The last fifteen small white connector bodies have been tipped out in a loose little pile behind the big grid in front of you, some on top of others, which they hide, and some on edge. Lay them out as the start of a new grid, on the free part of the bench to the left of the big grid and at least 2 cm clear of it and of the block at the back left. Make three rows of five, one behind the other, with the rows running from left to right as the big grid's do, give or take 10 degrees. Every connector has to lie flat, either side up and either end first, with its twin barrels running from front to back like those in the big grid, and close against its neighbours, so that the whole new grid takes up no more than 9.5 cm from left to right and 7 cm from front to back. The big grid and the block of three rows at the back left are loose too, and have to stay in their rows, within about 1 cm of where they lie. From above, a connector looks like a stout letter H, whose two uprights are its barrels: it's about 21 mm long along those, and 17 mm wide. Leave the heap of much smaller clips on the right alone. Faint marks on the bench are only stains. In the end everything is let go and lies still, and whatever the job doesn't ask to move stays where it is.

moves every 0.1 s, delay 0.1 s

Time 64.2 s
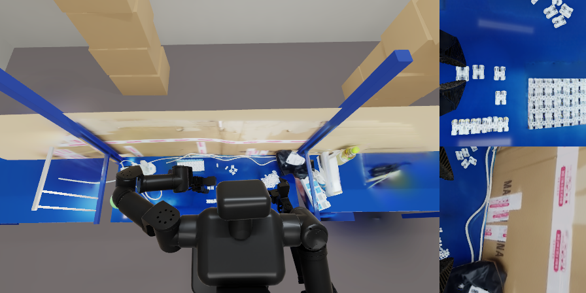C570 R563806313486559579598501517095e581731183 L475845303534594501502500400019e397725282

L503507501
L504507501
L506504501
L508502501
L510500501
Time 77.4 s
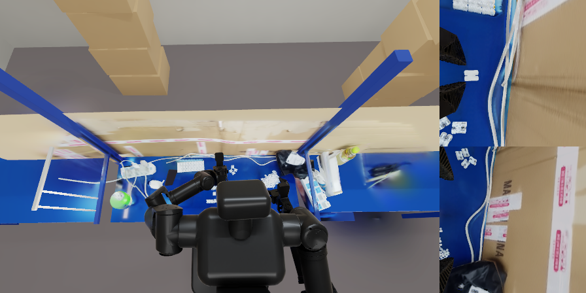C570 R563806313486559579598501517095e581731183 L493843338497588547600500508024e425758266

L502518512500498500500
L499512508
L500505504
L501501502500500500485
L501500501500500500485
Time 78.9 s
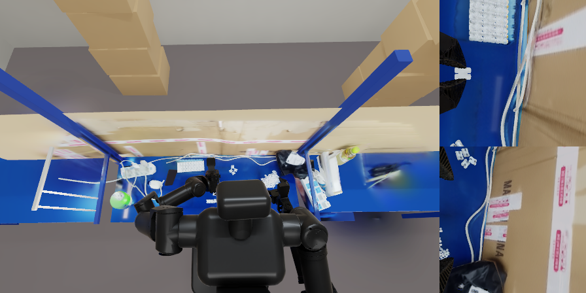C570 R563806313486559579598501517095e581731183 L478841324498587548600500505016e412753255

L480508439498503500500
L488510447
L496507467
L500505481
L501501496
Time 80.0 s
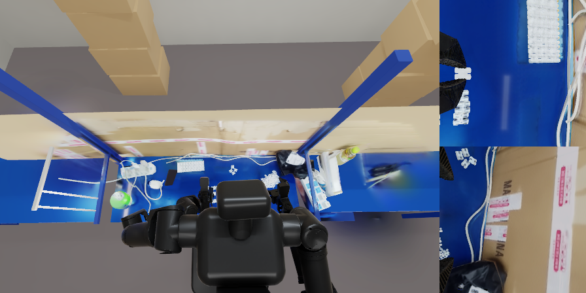C570 R563806313486559579598501517095e581731183 L473845303500588547600500501016e403748241

L499508500
L500504501500500500514
hold
L500493501
L500487501500500500495
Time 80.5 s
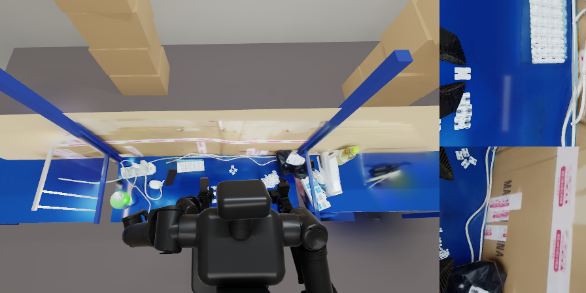C570 R563806313486559579598501517095e581731183 L473846303500588547600500501028e404749242

L501483507
L502482513
L513488526501502500504
L524495534
L537498542
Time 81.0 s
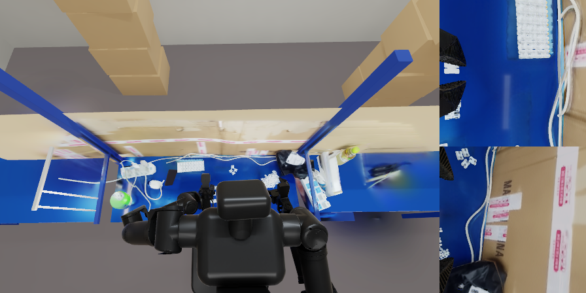C570 R563806313486559579598501517095e581731183 L478841310501589546600500499024e408751247

L546498546501502500500
L553498546
L555497544501502500500e556521527
L553498534e553516521
L547499527
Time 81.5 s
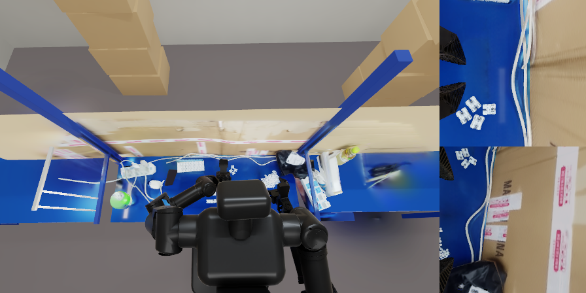C570 R563806313486559579598501517095e581731183 L504840330502589547600500496026e428760260

L533500516500501500500
L523499507
L510500502
L504500501
hold
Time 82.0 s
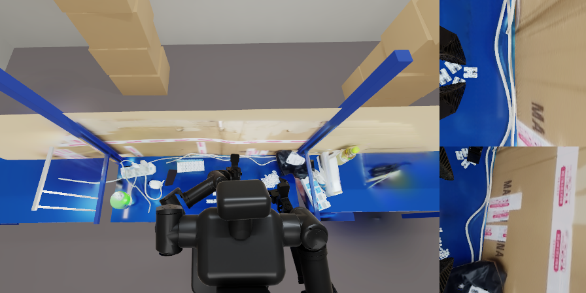C570 R563806313486559579598501517095e581731183 L514840334503589546600499495026e440762265

hold
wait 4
L500506504
L500512508
L500516510
L500518511
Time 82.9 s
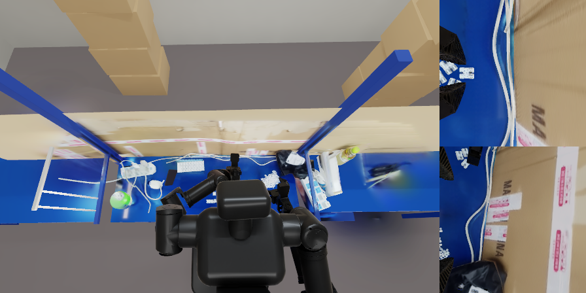C570 R563806313486559579598501517095e581731183 L514845337503588546600500495026e442762266

L500512507
L499504503
L500500501501500500484
L500500501501500500484e496497506
L501492499500500500487e493497507
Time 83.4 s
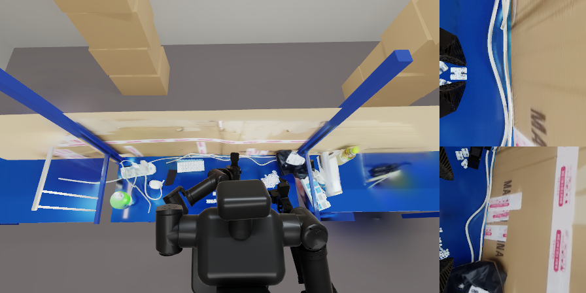C570 R563806313486559579598501517095e581731183 L515848339503588547600499495015e443762268

L498484501500501501495
L496483500500500499495
L490486499501499499495
L478494489500499500504
L471499478
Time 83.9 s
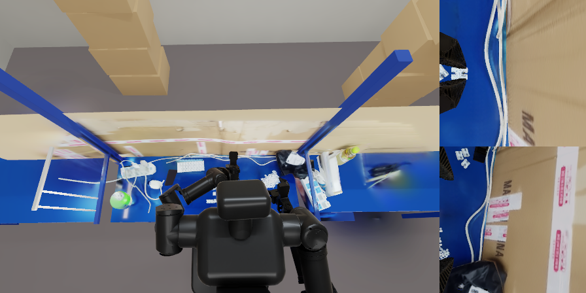C570 R563806313486559579598501517095e581731183 L510841338502588547600500495015e435760266

L462502467499498500500
L460501459
L458502450500498499500
L457501446500497499500
L460503442
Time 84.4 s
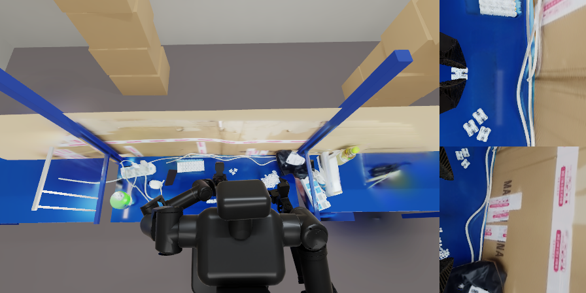C570 R563806313486559579598501517095e581731183 L488841319500587549600500499015e417756252

L464503443498499500500e466480458
L472506449498498500500e477483463
L479508453498498499500
L489508466
L496508474
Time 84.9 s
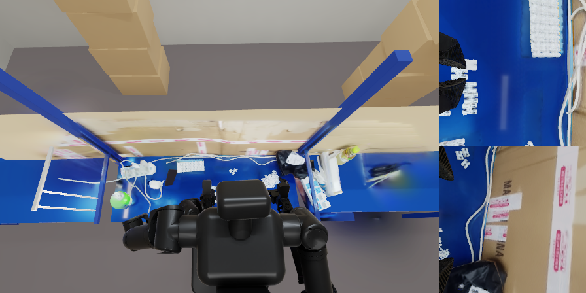C570 R563806313486559579598501517095e581731183 L475843297499588548600500501015e405749237

L500504487
L499503493
L500501498
hold
hold
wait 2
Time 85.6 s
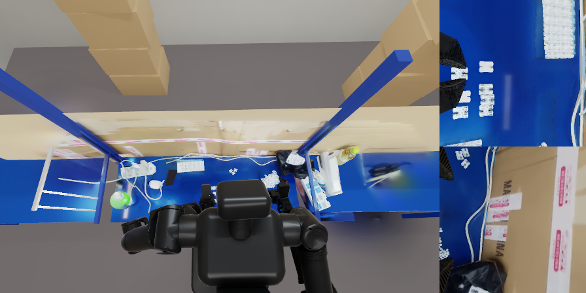C570 R563806313486559579598501517095e581731183 L475844294500588547600500501015e404749235

hold
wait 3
L500503501500498500500
L500506503500496500500
L501507503
L501507502
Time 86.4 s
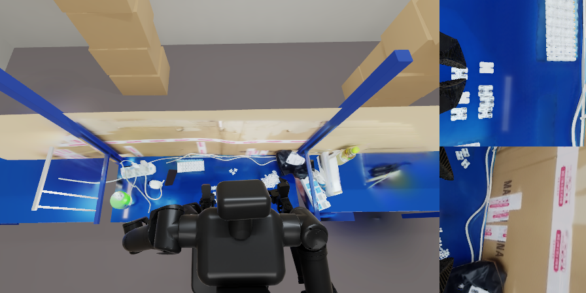C570 R563806313486559579598501517095e581731183 L475846294498588547600500504015e405749235

L501504501500499500514
L501501502500499500505
L501492502
L500485501
L502481508500502499504
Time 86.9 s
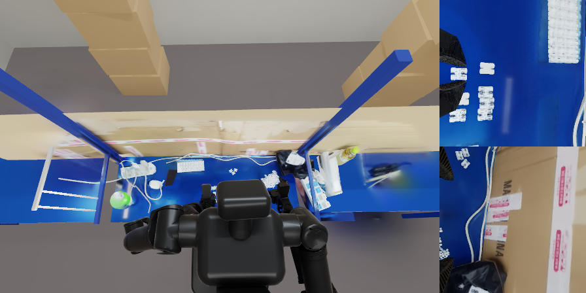C570 R563806313486559579598501517095e581731183 L475845294497588547600500505021e406750236

L503481514499505499505
L513486529499508500500
L524493539498511500500
L539496550498513500500
L547496555498515501500e539522545
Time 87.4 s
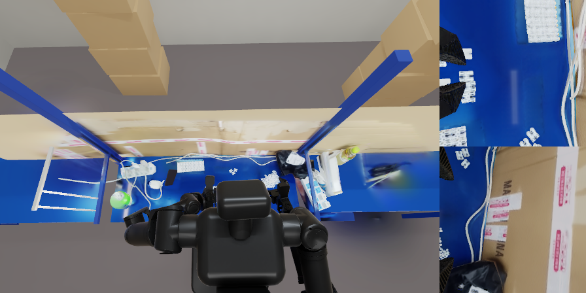C570 R563806313486559579598501517095e581731183 L484841306505591540599500488025e410752248

L555495555498516500500e548520549
L556495553498515500500
L552496544498513501500
L549496535498512501500
L536497519498509501500
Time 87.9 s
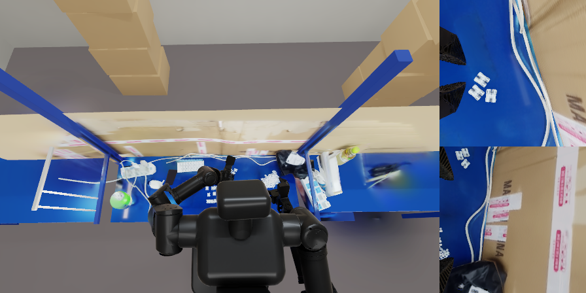C570 R563806313486559579598501517095e581731183 L511841328514594532593500462025e430758269

L524497509499506501500
L512500502500504500500
L505500500
hold
hold
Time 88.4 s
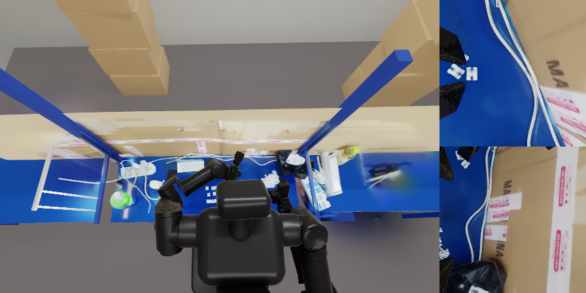C570 R563806313486559579598501517095e581731183 L517840330515594531590500457025e438757277

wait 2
L503505503
L505512506
L504517508499499501500
L504519508
L503512506
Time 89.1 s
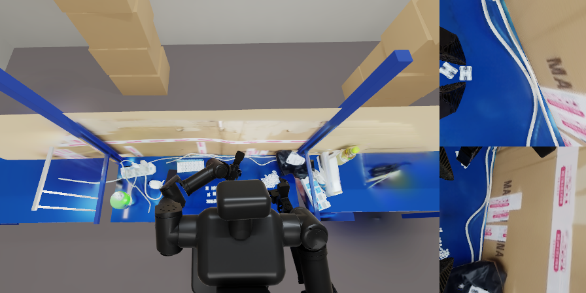C570 R563806313486559579598501517095e581731183 L519846333515594531591500457025e441757278

L501505502
L500501501500500500488
L500500501500500500488
L500492500501500500490
L500485500500500500494e492496505
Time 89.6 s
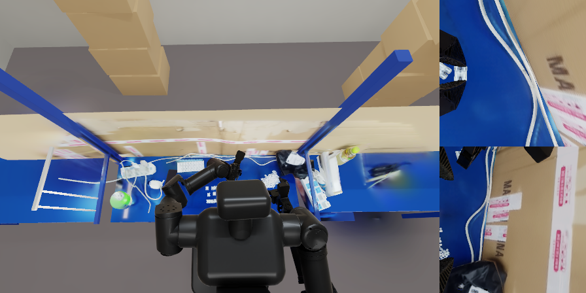C570 R563806313486559579598501517095e581731183 L519847334514594531591501458020e441756279

L494484498500504499494e485493507
L486486502501507500494
L472493492500514501504
L464497484500520500500
L450500476501524501500
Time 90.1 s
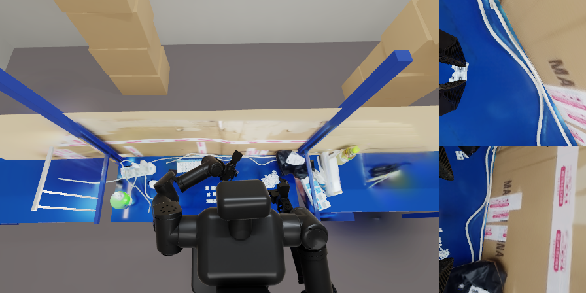C570 R563806313486559579598501517095e581731183 L509842329521594527581499441020e428750280

L446499468501528501500
L443499461500530501500
L442498457500531501500
L446498456501530501500e451462481
L451499455500529501500e459465478
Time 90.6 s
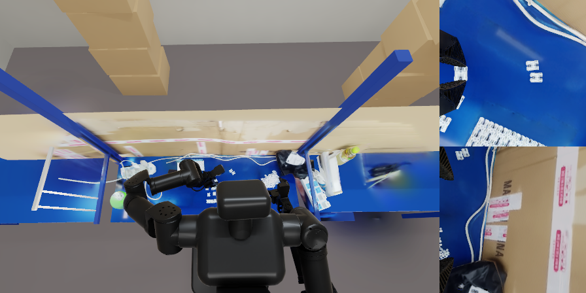C570 R563806313486559579598501517095e581731183 L482841310532594514537501407019e402735276

L463503458499525500500
L471507464499522500500
L484508474499516500500
L493507483499510501500
L499503493500504500500
